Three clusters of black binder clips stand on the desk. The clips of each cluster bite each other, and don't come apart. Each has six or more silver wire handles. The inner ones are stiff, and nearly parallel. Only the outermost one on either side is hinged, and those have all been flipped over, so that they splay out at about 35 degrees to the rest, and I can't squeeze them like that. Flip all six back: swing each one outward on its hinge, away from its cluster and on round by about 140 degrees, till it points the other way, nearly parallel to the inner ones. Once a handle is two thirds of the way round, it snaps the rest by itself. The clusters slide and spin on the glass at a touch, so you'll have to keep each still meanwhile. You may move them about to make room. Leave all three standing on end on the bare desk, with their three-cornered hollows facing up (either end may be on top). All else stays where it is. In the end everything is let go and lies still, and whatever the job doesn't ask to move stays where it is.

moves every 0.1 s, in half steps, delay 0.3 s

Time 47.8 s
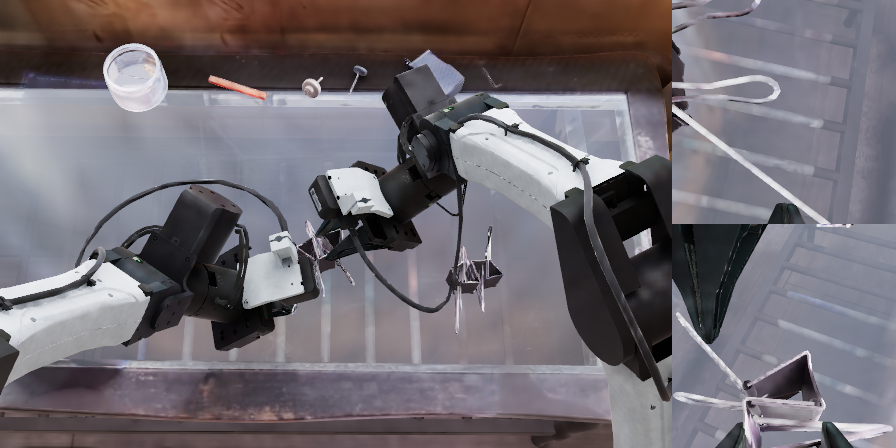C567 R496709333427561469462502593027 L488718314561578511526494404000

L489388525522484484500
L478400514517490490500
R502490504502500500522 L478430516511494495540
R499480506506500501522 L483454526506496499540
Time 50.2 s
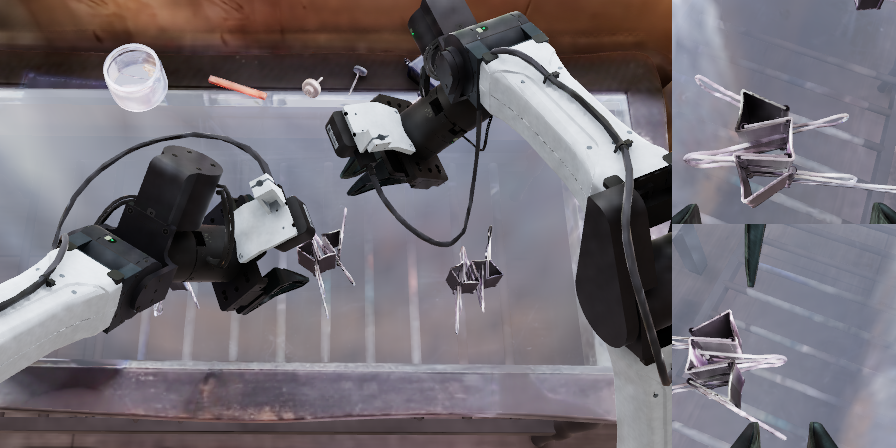C567 R503696346433570476464497593019 L488702326568570522535496406061

R512538505495500489500 L502482524512498499500
R512534505497498490500 L502480524512498497500
R512532505497498490500 L502480524512498497500
R512532505497500490500 L502480524512498497500
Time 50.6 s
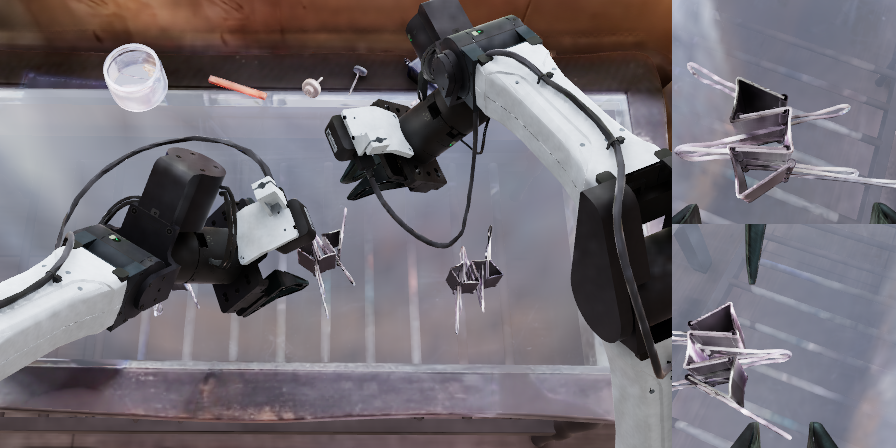C567 R503698346433570475464499593019 L488703326567571521535495407061

R512532505497500490500 L502482522512498497500
R510530503497500490500 L502484518510498499500
R508520503499500494500 L501488512506498501500
R506506503 L499492508
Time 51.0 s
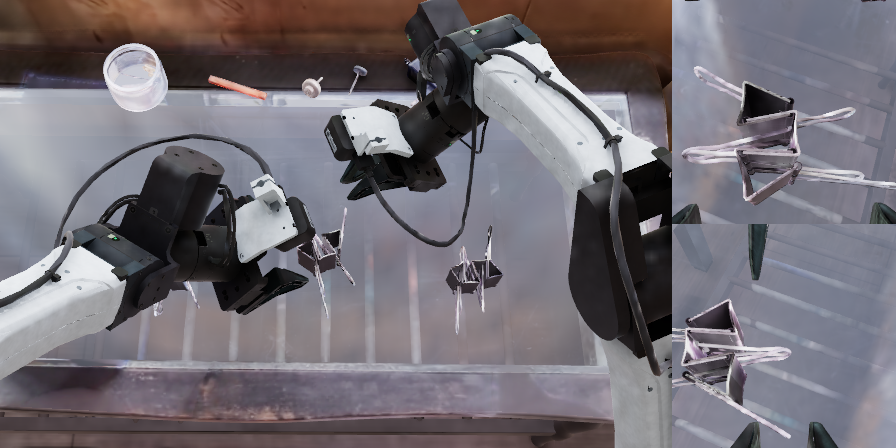C567 R504700346434571474464500593019 L488702327568570523535496406061

L498496504
hold
R498496500
R498496500
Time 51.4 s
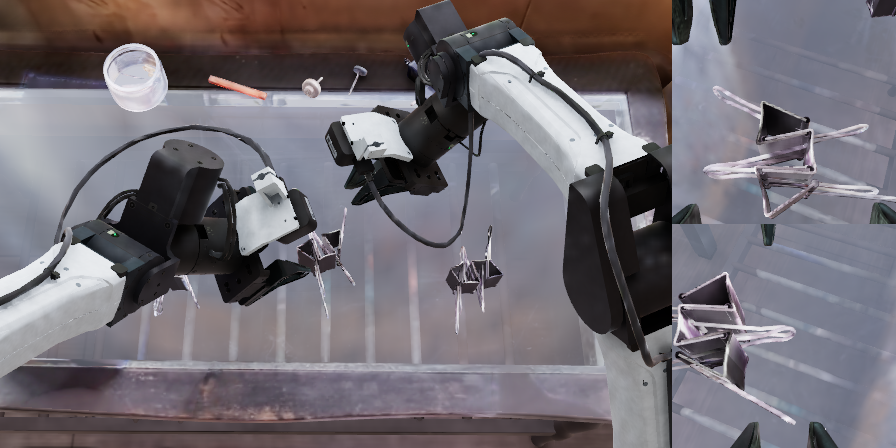C567 R505703347437573474464502593019 L489701329568569525536499407061

R498496500
R498496500
R498496500
R498496500
R498496500
R498496500
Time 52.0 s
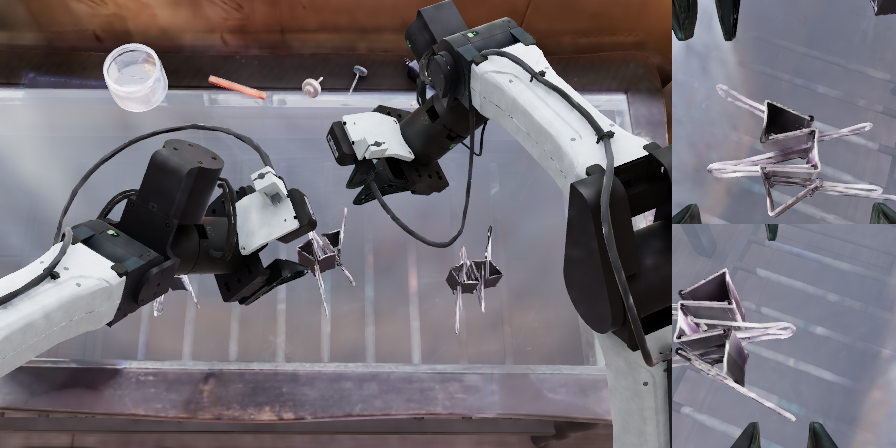C567 R505703347437573474464502593019 L488701329567570525536499407061

R498496500
R498496500
R498496500
R498496500
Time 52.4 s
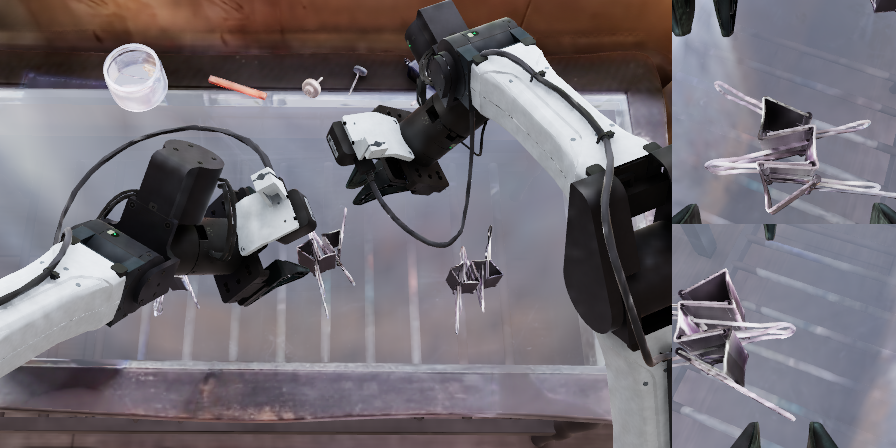C567 R505703347437573474464502593019 L488701329567570525536499407061

hold
R498496500
R498504500500500500482 L518514506503500494500
R500510500500498500482 L529524509505500490500
R500514500500498500495 L539534512505500486500
R502516500 L534544505501500490500
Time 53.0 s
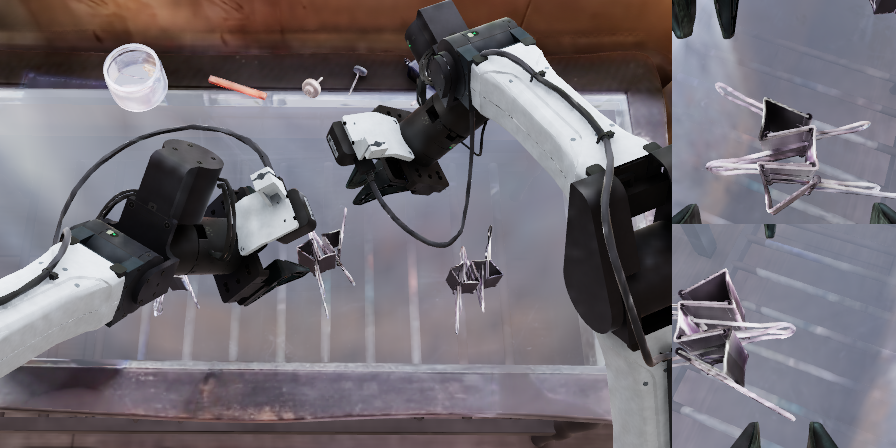C567 R505703347437573474464502593005 L488701329567569526536499407061

R500516500 L534536503503500488500
R500516500 L531520507507500487500
R500516498 L529514509508500485500
R500516498 L525516507505500488500
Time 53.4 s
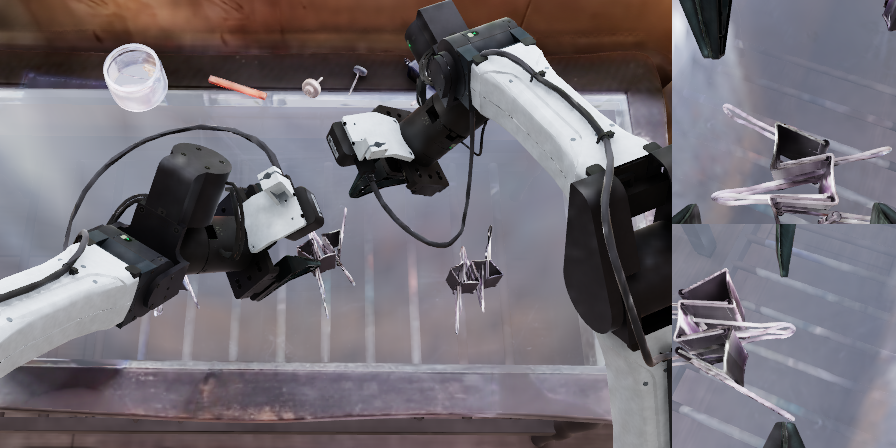C567 R505703347437573474463501593000 L492704332571565529537501407061

R500516498 L516524498499502494500
R500514498 L509528487494502497500
R502514496 L504534480490502501500
R502514496 L502538478488502503500
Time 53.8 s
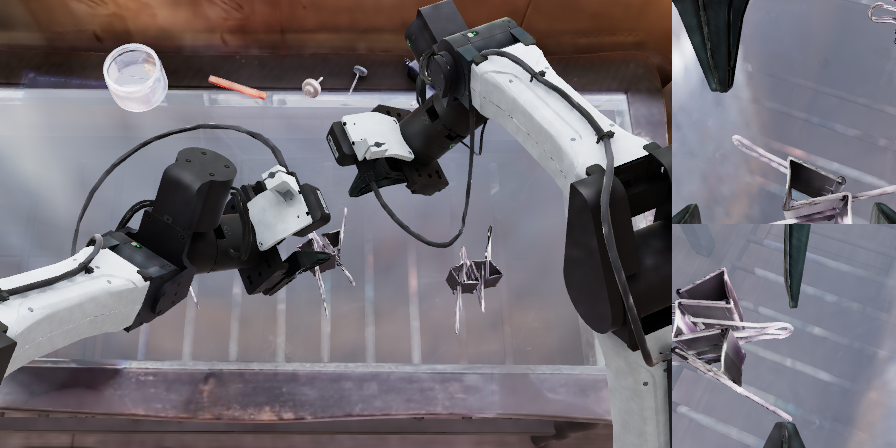C567 R505703347436573474463501593000 L495703335574559533538504408061

R502512496 L504536480490504503500
R500508496 L504534480490504503500
R500504498 L504534480490504503500
L504532480490504503500
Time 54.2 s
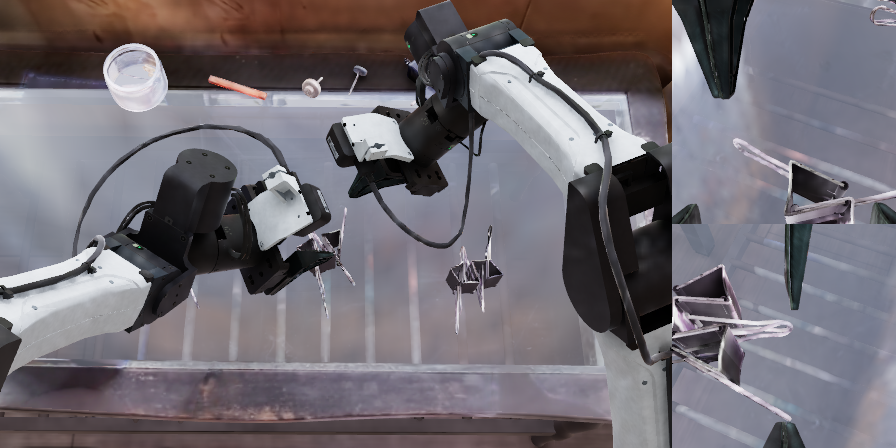C567 R505704347437573474463501593000 L495704335574559533538503408061

L504532480490504503500
L504532480490504503500
L504528482492504501500
L501518486
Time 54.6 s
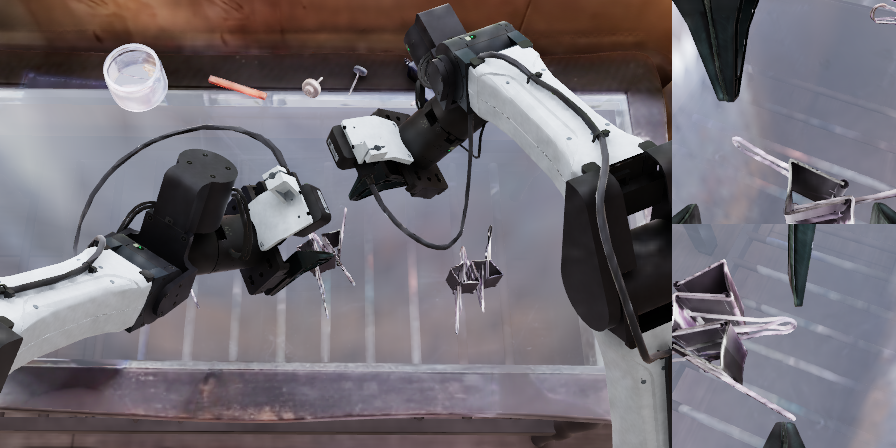C567 R505705347437573473463502593000 L495705334574560532538503408061

L501506492
L502496500
L504494502
L504494504
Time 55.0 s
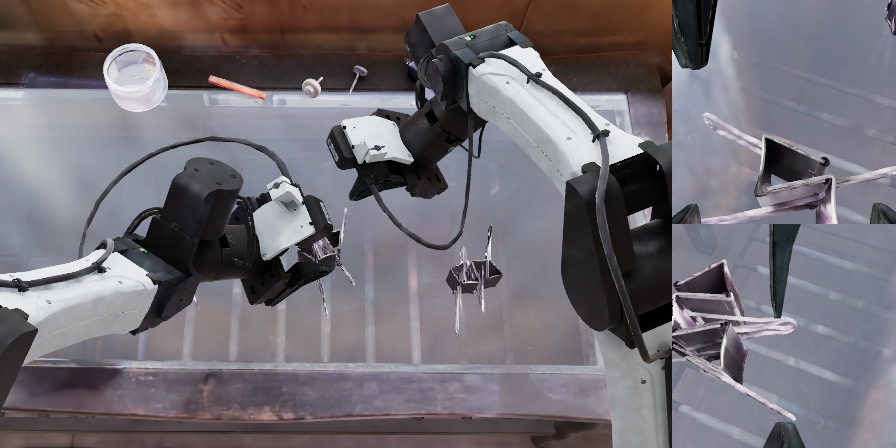C567 R505705347437573473463502593000 L495709332573562528537499407061

L502496504
L502496502
hold
hold
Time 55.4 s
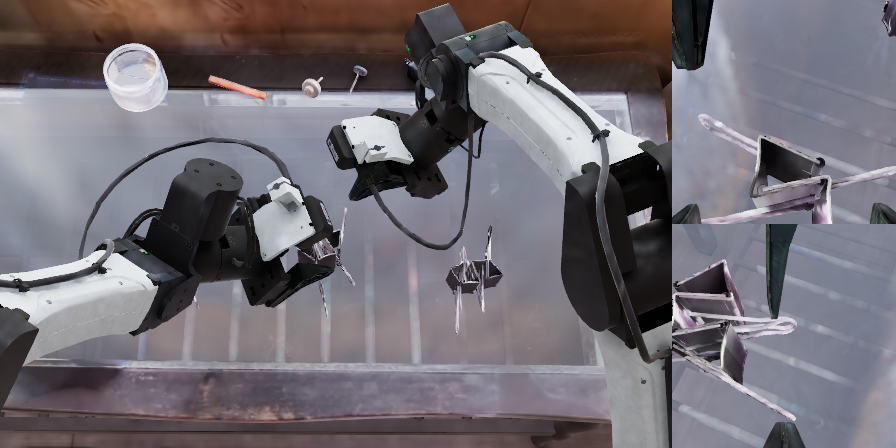C567 R505705347437573473463502593000 L495708332574561528537499407061

hold
L500500502500498500460
L500500502500498500460
L500500502500500502475
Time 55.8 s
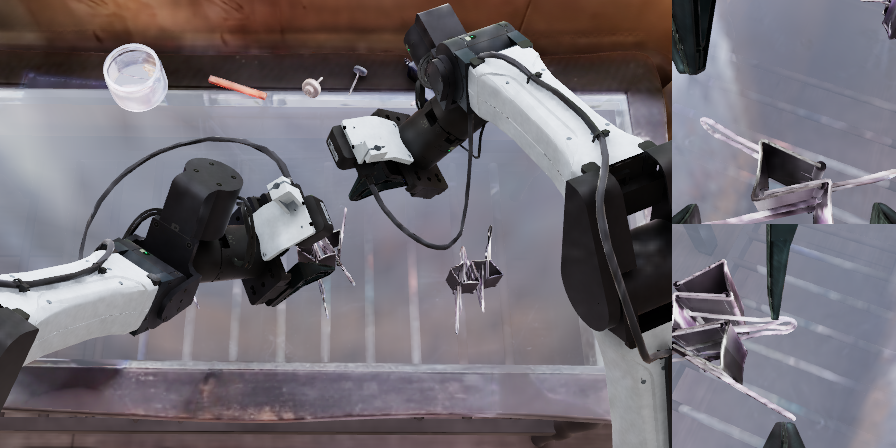C567 R505705347437573473463502593000 L495708332574561528537499407061

L498500502500500502490
L498500502502500502490
L500500502502500502490
L500498502500516502490
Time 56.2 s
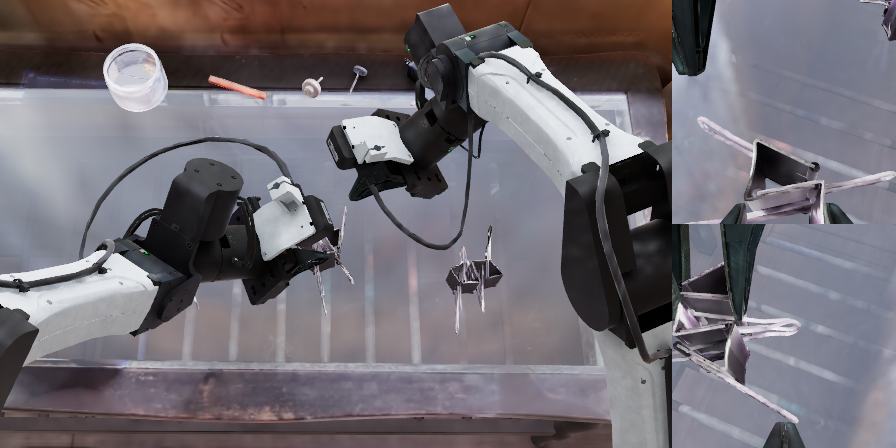C567 R505705347437573473463502593000 L495708332574561528537499407028

L500496502500532502490
R491506505500490500500 L502498500500546500490
R485514511500480500500 L498498500500552498490
R483536510500472500500 L499500490500542498490
R486552495500468500500 L500500484498530498490
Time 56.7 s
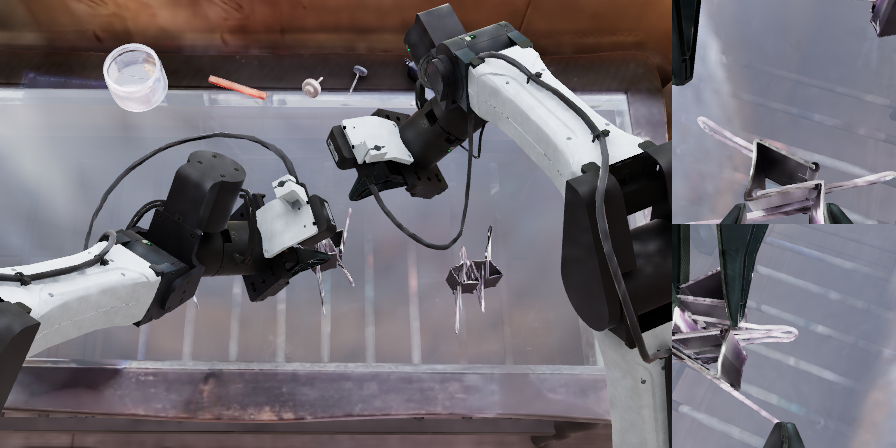C567 R505705347437573473463502593000 L496708332575562523529499404028

R490548477498474498500 L500500480498518498490
R489536473498482498500 L499500486496510498490
R492512479502490500500 L499500492496506498490
R498502484502494500500 L499500494496504498490
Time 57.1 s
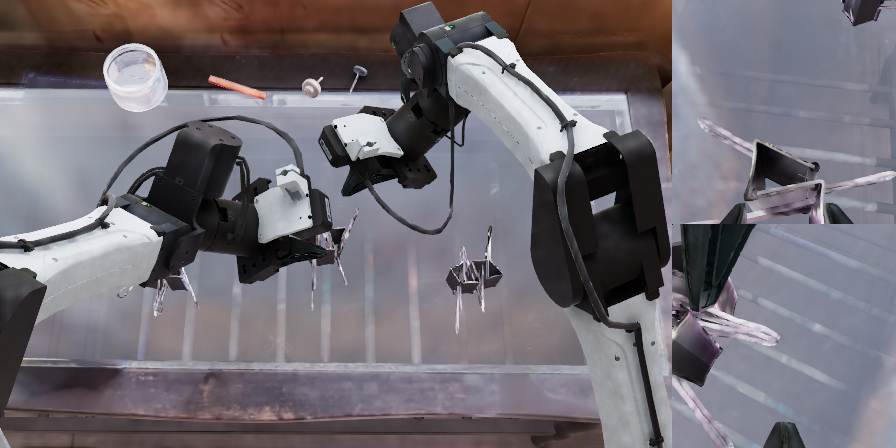C567 R502714350440572465452502588000 L496708333578562510512500401028

R501500486
R501490490
R523484476509510493500
R544480460513524487500
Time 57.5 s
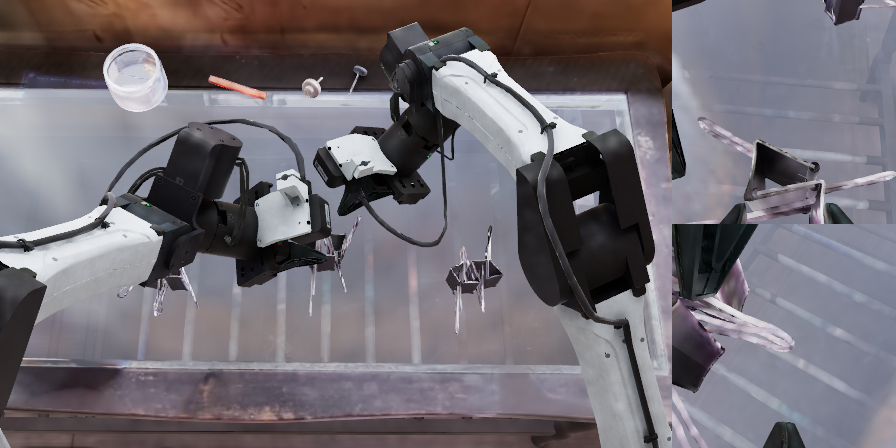C567 R502717347442572462449504586000 L496708332579561507510499400028

R541472472517524488500
R528472479519530490500 L500500504
R512474477521538496500 L500500504
R510480477514532497500 L499500506
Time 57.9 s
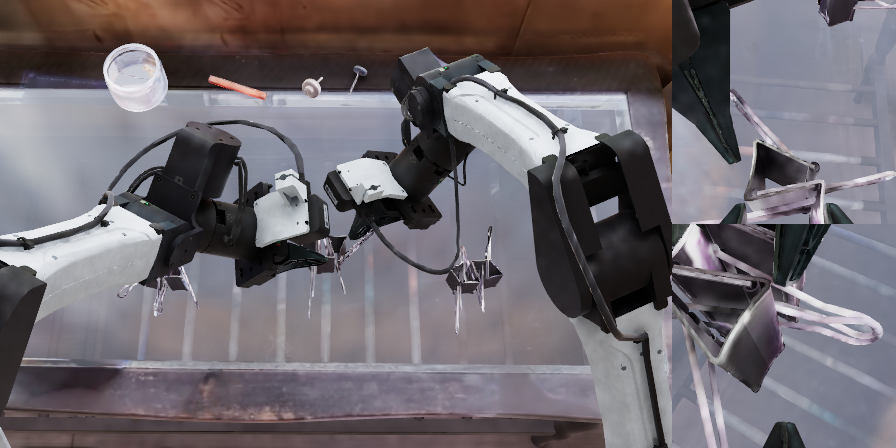C567 R508718336444574463454509588000 L496708331579561506509498400028

R499474488516536502500 L500500504
R482472496518540506500 L500500504
R479476474511546507500
R466472474513548511500
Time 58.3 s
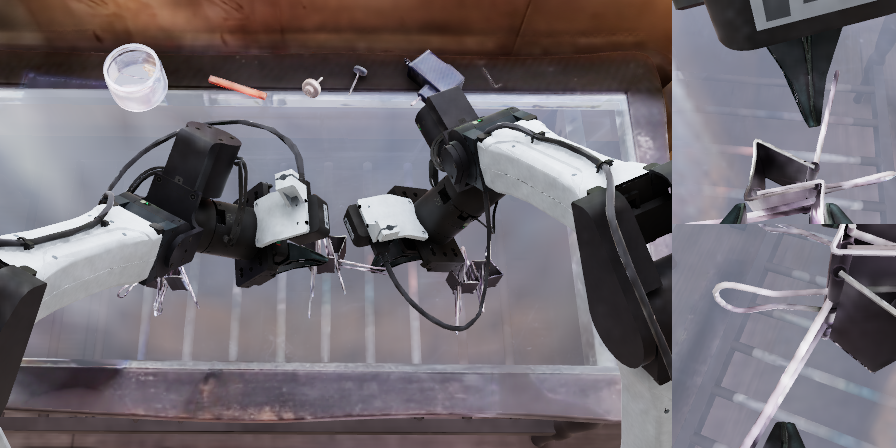C567 R511718330441576475469507595000 L496708332579561506509498400028

R466448497517538514500
R474430515520526516500
R493406531520516516500 L500500502502500500514
R511396527519508514500
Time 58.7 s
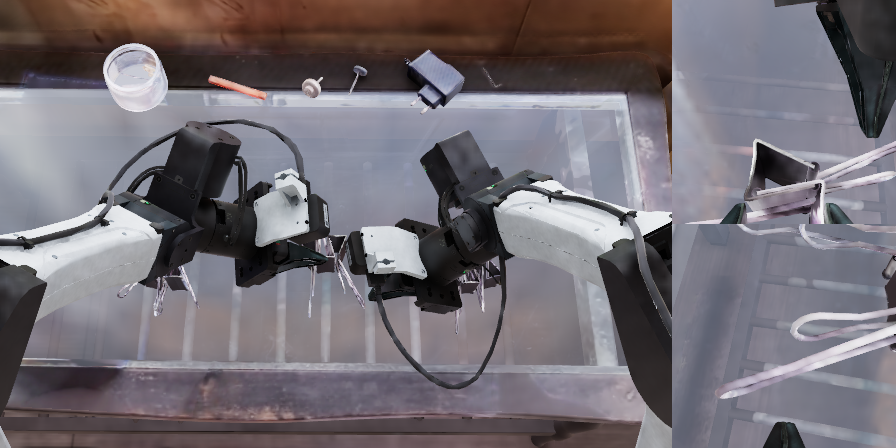C567 R510719319437576485487509599000 L496708332579561506509498400028

R520402518513502509500 L500500500500500500496
R515426514507500507500 L500490502502500498522
R503448508507498507500 L500480502504500498528
R498466502506498505500 L501456506511500495518
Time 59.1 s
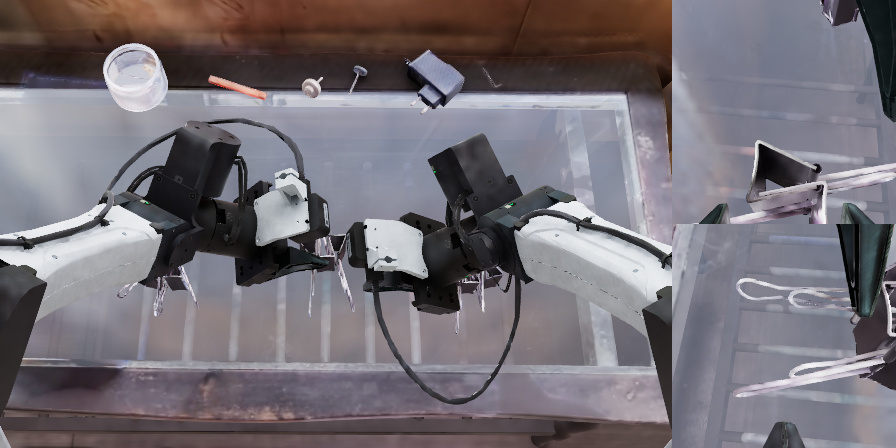C567 R511707322432573494493502600000 L496708332579561507509499400035

R498470502508498505500 L503430508517500492500
R497470506509498507500 L505404509523500488500
R495468508511498507500 L505388509526500485500
R473458509509500507540 L474414495517500492500
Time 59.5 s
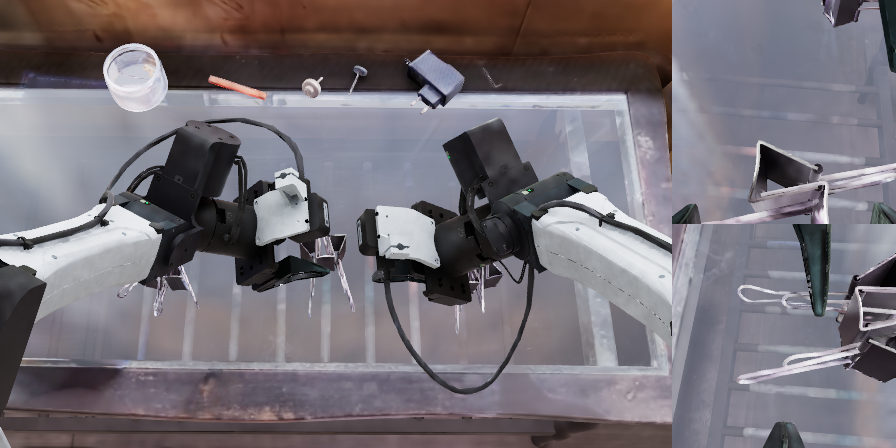C567 R511705322432573493493504600000 L496706332579560508510501400062

R453452509507502507540 L443446484508498501500
R438452512503506506540 L424474474499498506500
R427458509502508504523 L416496457493500509460
R424464514502510504515 L415508447489502511460
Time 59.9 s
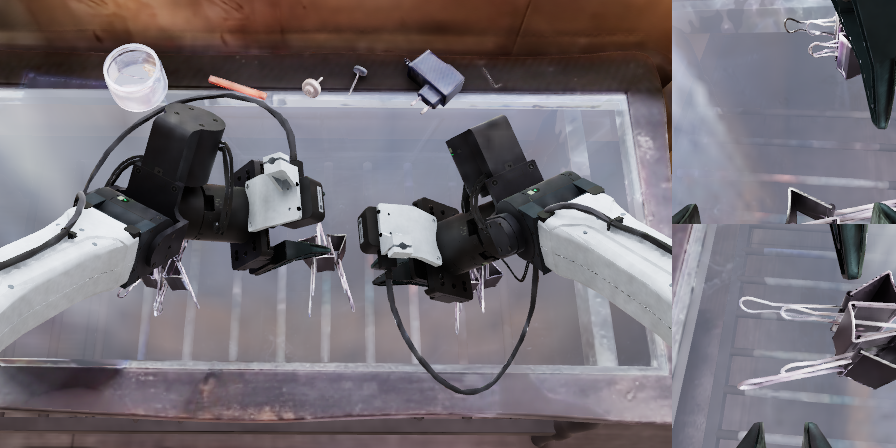C567 R510701322430572495492500600027 L495694335582555516511511401062

R428472519502512502500 L419510444487504509475
R425482523502514500500 L419510444489506509495
R423494524500516498500 L419510442489506507500
R423504524500516498500 L424512440489506507500
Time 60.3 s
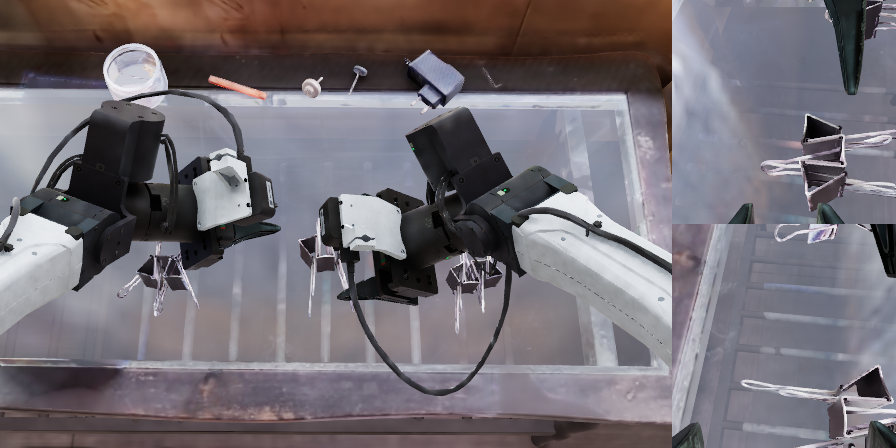C567 R498693322427568495491498600061 L479692333578559520517511402021

R421510526500516498500 L426512438489506507500
R419508528502516500500 L426512436489508507500
R419508528502516500500 L430512437489508505500
R417510528502516502500 L428516436487508505500
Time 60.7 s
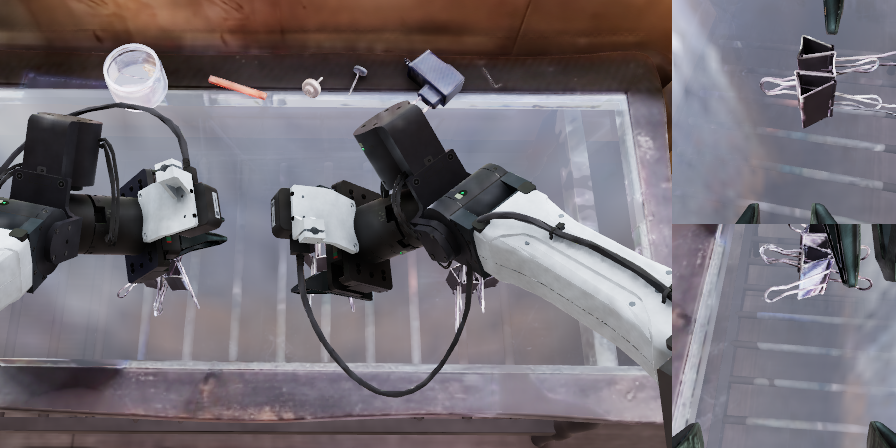C567 R486690322427568496494499600061 L465693330574564521519509402019

R415510528502516502500 L430516435487508505500
R417512528504516502500 L434514435488508503500
R417514528504516502500 L436514435488508503500
R419516526504516502500 L442512438488508503500
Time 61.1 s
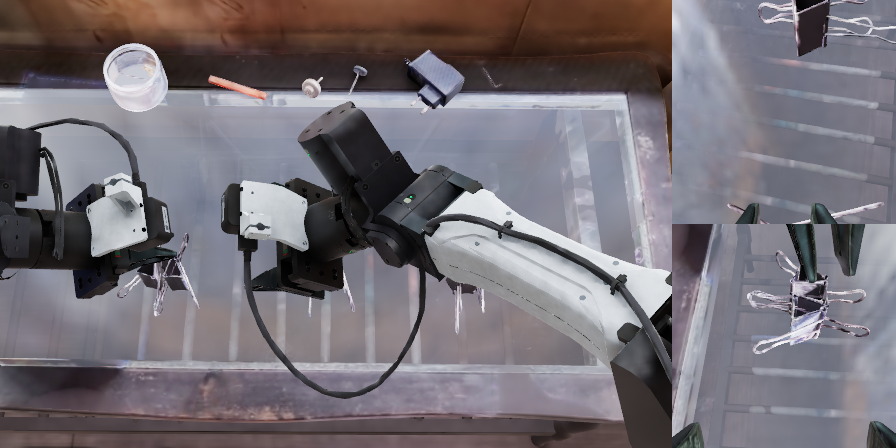C567 R474690323426567498497499600061 L451696326569569521522508403019

R425516527504516502500 L448512442490508503500
R447516525504514502500 L473508451490508501500
R470528523502512498500 L494508459488510499500
R484538520500512496500 L507506467488508497500
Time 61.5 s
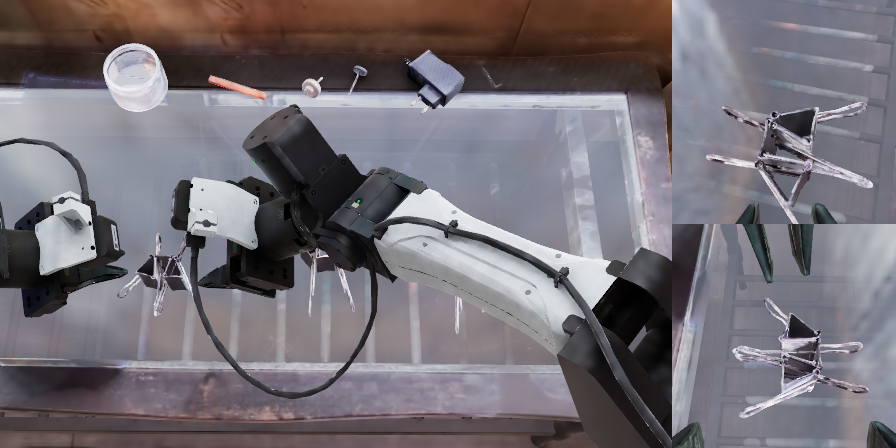C567 R463691324425566500499499600061 L439698322566572521523507403019

R486546521501510494500 L509506471488506495500
R488546517501508494500 L509504475488504495500
R486542517500508496500 L509504475488504495500
R486536515500508496500 L509504475486502495500
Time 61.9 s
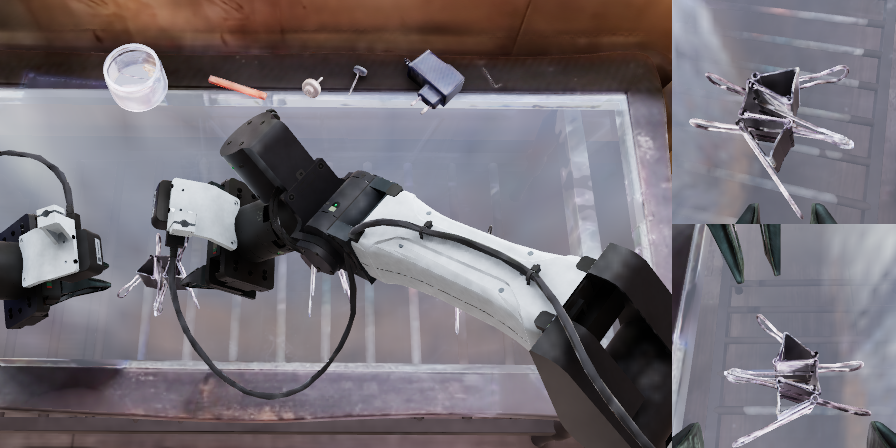C567 R461694325426568501502500600061 L437699320566573518520506402019

R486534515502508496500 L509502475488502495500
R486534515502506496500 L509502475488502495500
R486536515502506496500 L509502475488502495500
R486530515502506498500 L509502475488502495500
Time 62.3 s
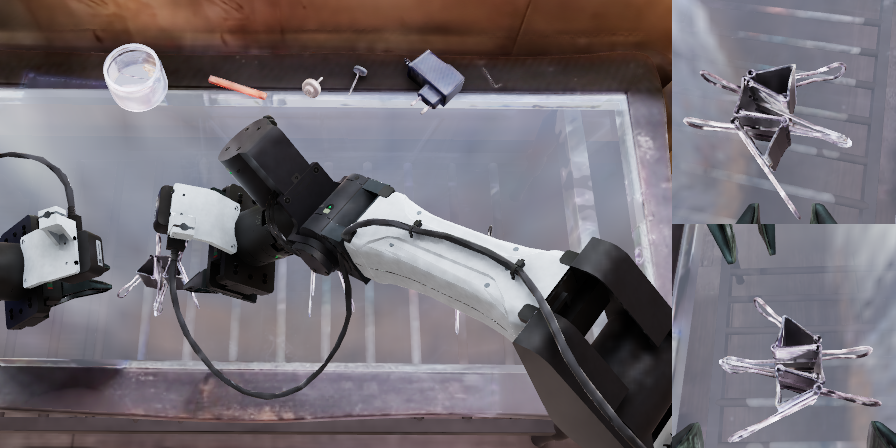C567 R461698325428569500502502600061 L437700319566573517520505402019

R486524515504506498500 L508502477488502495500
R486518515504506500500 L508502477488502495500
R486516515504506500500 L506500479490502495500
R486516515504506500500 L506500482492502497500
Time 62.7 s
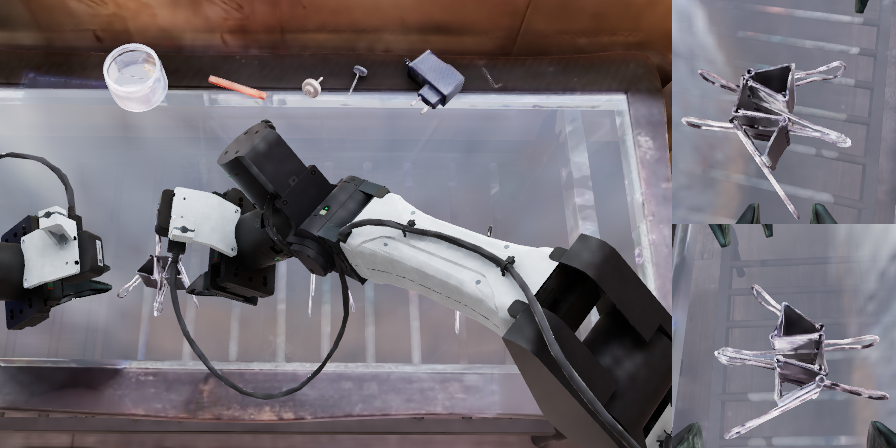C567 R461700325429570499503503600061 L437700319567573516520504402019

R486516515504506500500 L505500488
R489514511504506500500 L505500494
R491508507
R494500503
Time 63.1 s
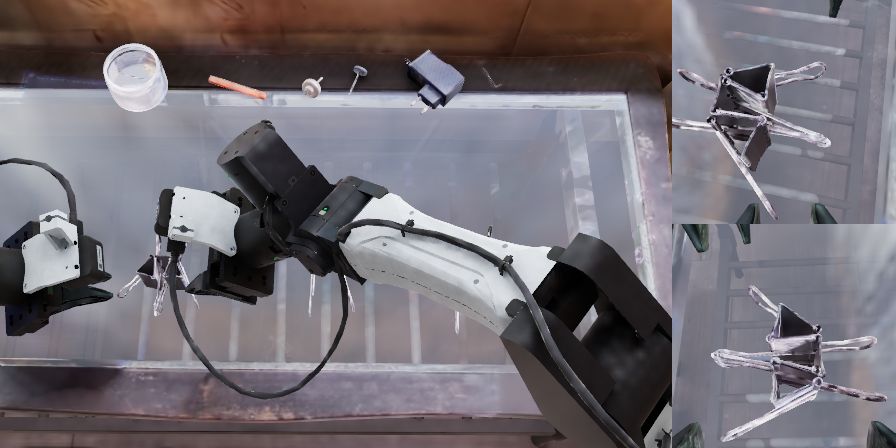C567 R460701325429570501503503600061 L438700317567573513519500402019

hold
hold
hold
hold
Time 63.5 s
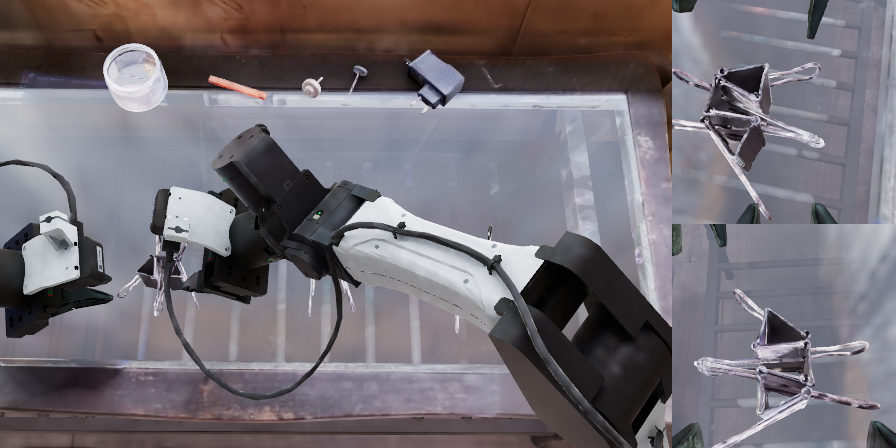C567 R459702326429570503505501600061 L438700316568573513519499402019

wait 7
R478518500499500506500 L507518495500492500482
R458530498499500512500 L511532491500484500482
R454532499501500514500 L511532491502484500495
R458516502502500518500 L507526509508482501500
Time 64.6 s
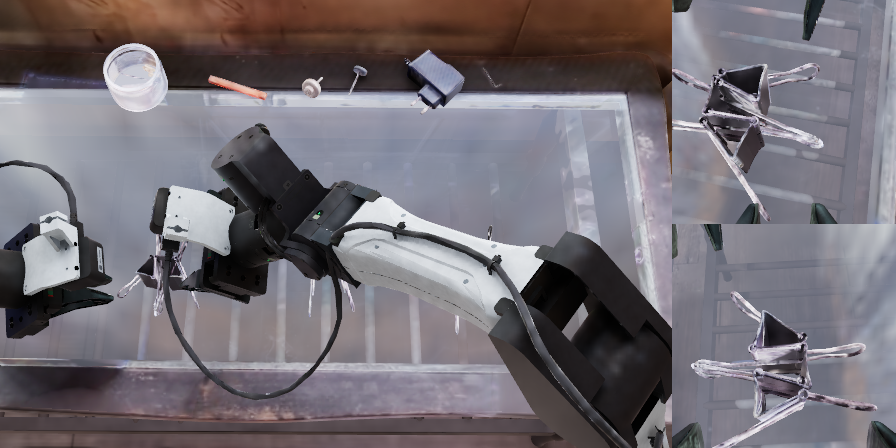C567 R459702327428570504506501600061 L438701316568572513520499402005

R463492510506502521500 L504524522512480503500
R469480513508502523500 L504526522510480503500
R475488508506500519500 L502518522510482503500
R488504499501498508500 L499512528512488503500
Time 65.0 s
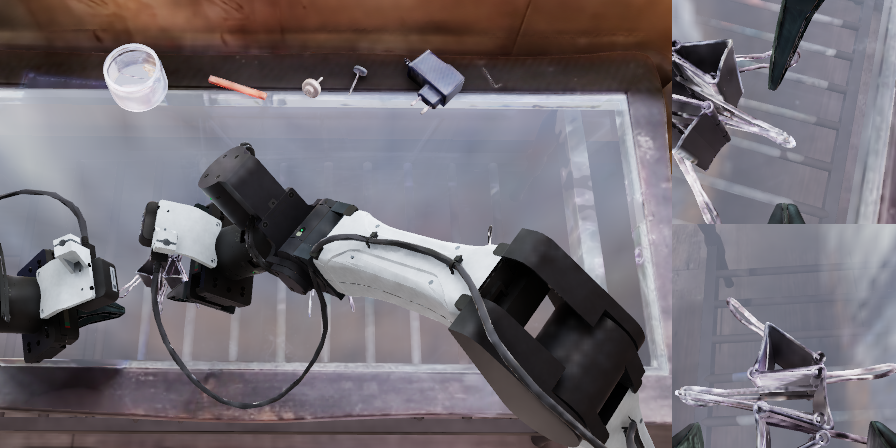C567 R453708327425566504506501600061 L440709312567572515528495404000

R499514492496498502500 L499508528512492505500
R505518486494498497500 L501508526510496505500
R507516487492498497500 L502510522508496505500
R507516487494498497500 L498510522506496505500
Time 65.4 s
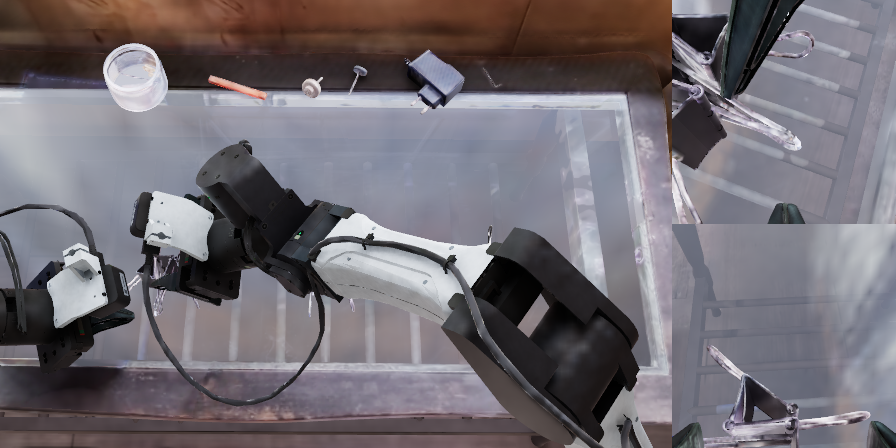C567 R450707328421561507507498600061 L441712313566572520533496406000

R507514487494498497500 L496510524504498504500
R507514487494498497500 L494506523
R505512488494498497500 L494502519504498504500
R505512488494498497500 L494496521508498505500
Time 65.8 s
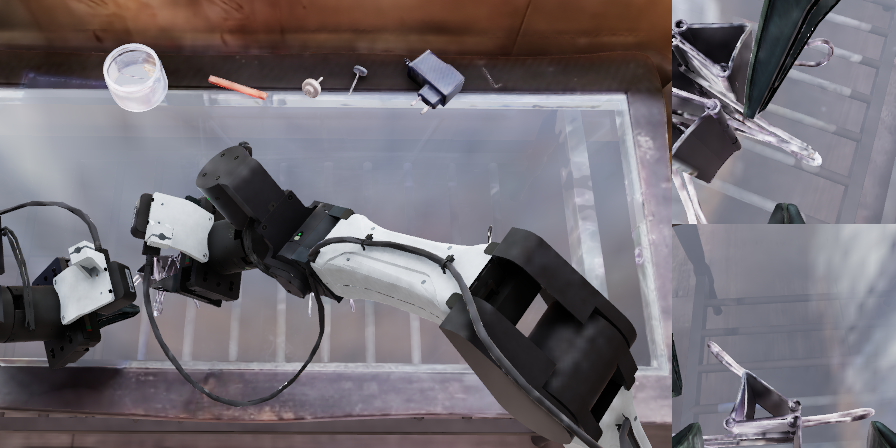C567 R450707328422562507507499600061 L442714314566571522534497406000

R505512488494498497500 L494494521508498505500
R505512488494498497500 L494494519506500505500
R505510492 L494494518506500505500
R502506496 L494494516506500505500
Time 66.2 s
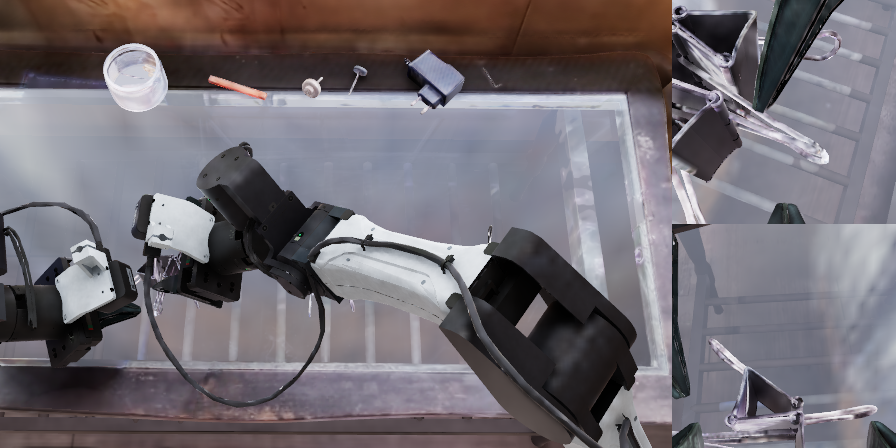C567 R450708328422562506507500600061 L442715315566571522535496406000

L497498510
L497500506
L497500506
L498500504
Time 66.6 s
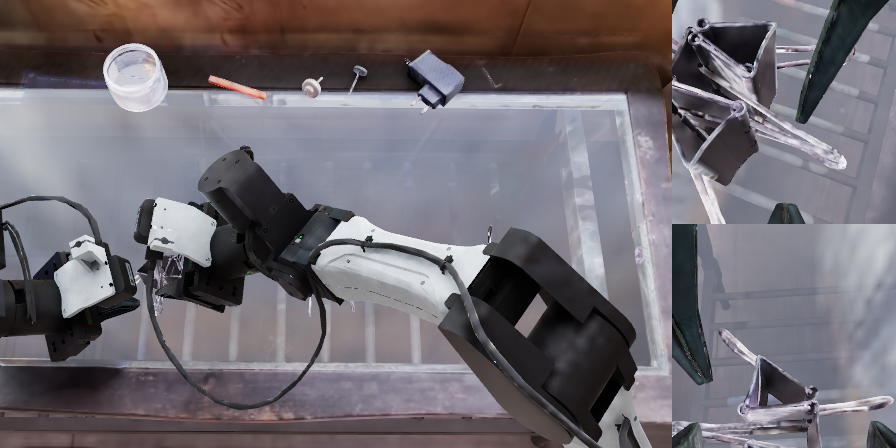C567 R451709327422563504506501600061 L442714316566572523534499406000

hold
hold
hold
R500498500502500500460
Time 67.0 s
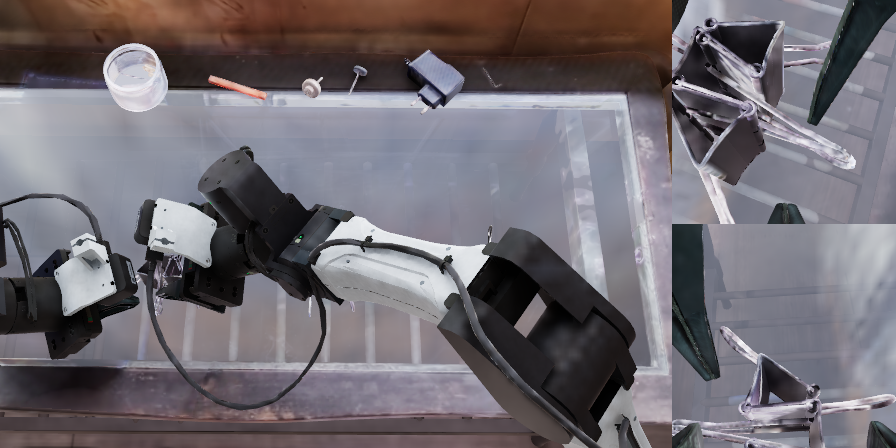C567 R451709326422563504506502600061 L442714317565572524535500406000

R500498500502500500460
R500498502502500500475
R500498500500500500491
R500498502502500500491
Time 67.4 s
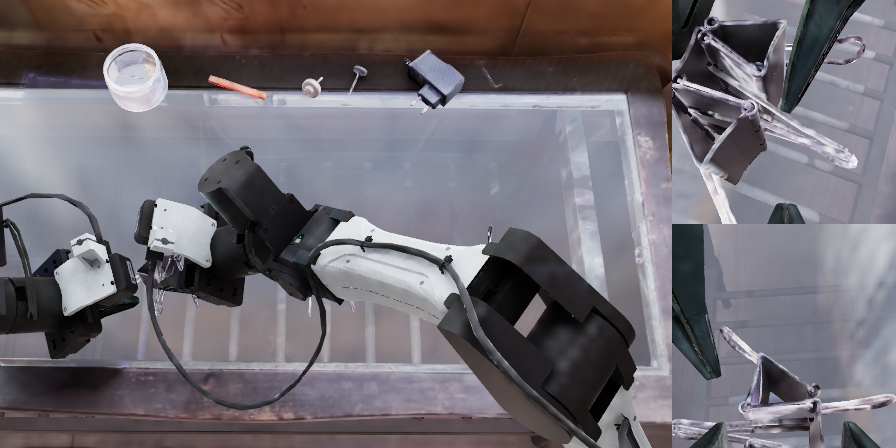C567 R451709326422563504506502600026 L442714317565572524535500406000

R500500500500500500491
L482504522497514508500
L463510545494528516500
L466510541497526514500
L480508538499532510500
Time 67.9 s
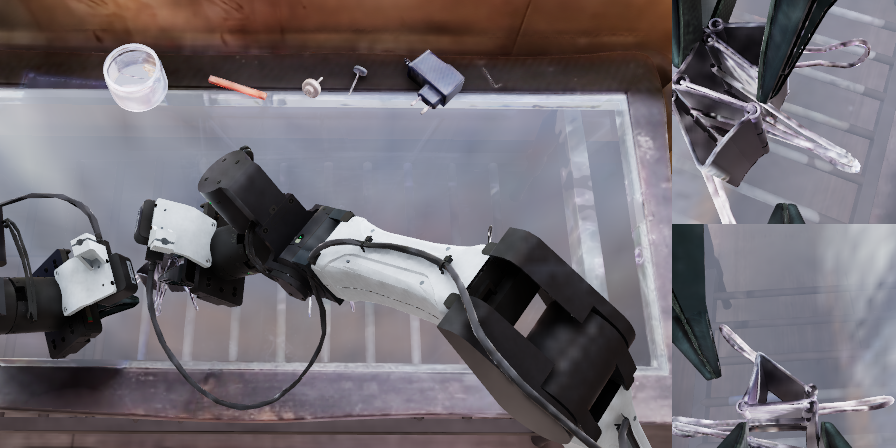C567 R451709326422563504506502600026 L441714317565573523534499406000

L499508528495538506500
L510508537494546501500
L516506536496548498500
L528504519495550491500
